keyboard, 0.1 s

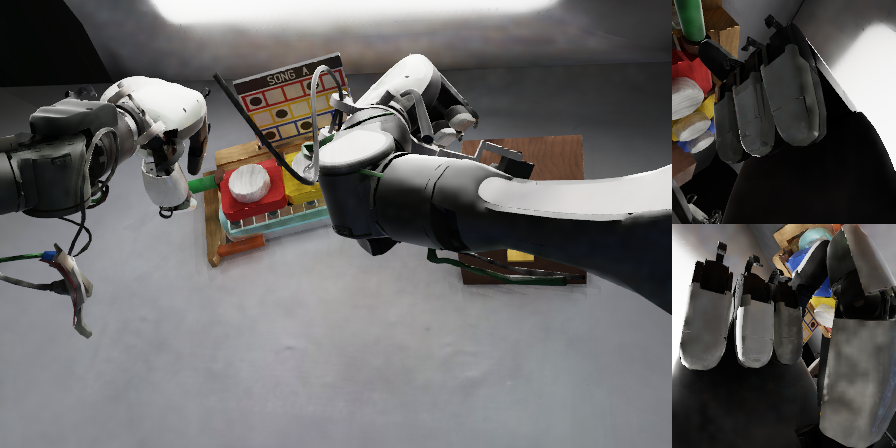R -33 606 507, -13 99 1, 7 1 -100, 0, tips 40 86 64, 41 61 70, 22 76 5, 36 77 -8, 48 76 -26. L -313 637 587, 41 91 -4, 10 0 99, 31, tips 37 -95 66, 37 -37 67, 23 -70 6, 37 -68 -8, 51 -65 -21. Camera 719, -18 77 61, 98 22 0

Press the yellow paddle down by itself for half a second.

R> a10 f1 w5 q2 l1 L> a5 r3 s7 i1 e1 j1 z7
